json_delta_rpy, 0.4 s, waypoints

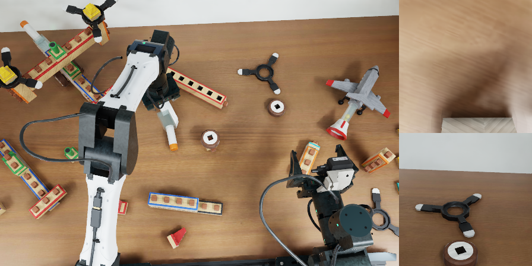R 243 -236 187, 99 6 -10, 6 -100 0, 96. L 468 120 28, 0 0 -100, 42 -91 0, 54. Camera 30 27 893, 36 -1 -93, -5 -100 -1

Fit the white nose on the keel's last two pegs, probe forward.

{"right": {"position": {"x": 0.0, "y": 0.0, "z": 0.2}}, "left": {"position": {"x": 0.1, "y": 0.0, "z": 0.3}, "grip": 0.13}}
